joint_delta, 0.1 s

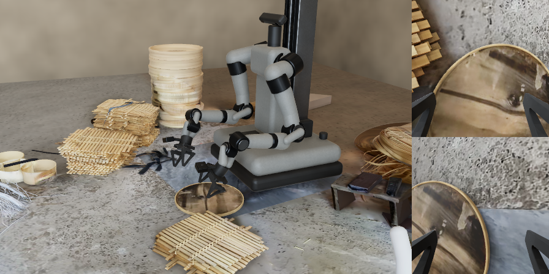R joints 18 -2 -11 -115 12 71 -1, 486 -28 117, 44 40 -80, 16 -91 -37, 90. L joints 19 18 13 -121 26 71 -11, 467 238 114, 50 -28 -82, 0 -95 32, 90. Torso joints 11. Base. Camera 1059 1681 908, -36 -87 -34, -92 38 0

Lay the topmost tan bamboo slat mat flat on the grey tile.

R452467542534500510508499 L423461470559484507520499 B500500500
